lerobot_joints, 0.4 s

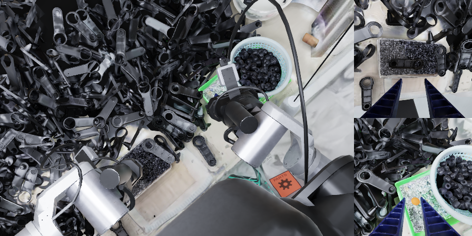R joints 11 -23 8 -136 2 81 -52, 324 -320 97, 60 -24 -77, -37 -93 1, 31. L joints -72 42 -77 -111 62 66 -7, 311 -4 100, 15 -25 -96, 11 -96 26, 44. Camera 136 -3 1121, 20 -17 -96, -65 -76 0
{"right_j1.pos": 10.7, "right_j2.pos": -23.5, "right_j3.pos": 7.7, "right_j4.pos": -136.2, "right_j5.pos": 2.3, "right_j6.pos": 81.2, "right_j7.pos": -51.5, "right_grip.pos": 30, "left_j1.pos": -72.2, "left_j2.pos": 42.2, "left_j3.pos": -77.3, "left_j4.pos": -111.2, "left_j5.pos": 61.6, "left_j6.pos": 66.4, "left_j7.pos": -6.9, "left_grip.pos": 43}

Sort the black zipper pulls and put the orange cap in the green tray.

{"right_j1.pos": 11.3, "right_j2.pos": -20.8, "right_j3.pos": 10.5, "right_j4.pos": -138.9, "right_j5.pos": 9.9, "right_j6.pos": 81.0, "right_j7.pos": -49.2, "right_grip.pos": 29, "left_j1.pos": -67.2, "left_j2.pos": 34.2, "left_j3.pos": -75.9, "left_j4.pos": -111.4, "left_j5.pos": 39.5, "left_j6.pos": 64.8, "left_j7.pos": -21.7, "left_grip.pos": 43}
